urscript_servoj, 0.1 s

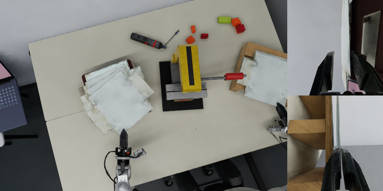R joints -3 -58 1 39 -42 -40 -33, 317 -340 101, 98 19 3, -2 -1 100, 2. L joints -31 62 -3 52 43 -51 18, 379 332 166, 96 -27 3, 3 -1 -100, 27. Camera 350 260 1261, 14 -4 -99, -26 -97 0
servoj([-0.0580, -1.0088, 0.0161, 0.6727, -0.7392, -0.6914, -0.5824]) # right
rq_move(248) # right
servoj([-0.5358, 1.0747, -0.0530, 0.9147, 0.7452, -0.8904, 0.3112]) # left
rq_move(172) # left

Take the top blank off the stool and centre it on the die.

servoj([-0.0960, -1.0089, 0.0425, 0.7347, -0.7617, -0.7148, -0.5825]) # right
rq_move(255) # right
servoj([-0.6214, 1.0431, -0.0991, 0.9989, 0.7937, -0.9004, 0.3173]) # left
rq_move(195) # left
